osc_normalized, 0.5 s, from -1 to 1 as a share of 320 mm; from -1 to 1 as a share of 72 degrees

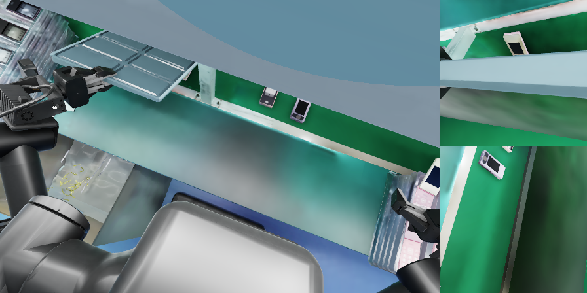R 356 -406 262, 77 21 -60, 26 -96 0, 107. L 356 413 262, 76 -38 -52, 55 -3 83, 16. Camera 162 23 850, 20 8 -98, 36 -93 0

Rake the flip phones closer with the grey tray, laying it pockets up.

[0.000, 0.000, 0.000, 0.000, 0.000, 0.000, -1.00, -0.001, 0.015, -0.007, 0.014, -0.005, 0.015, 1.00]
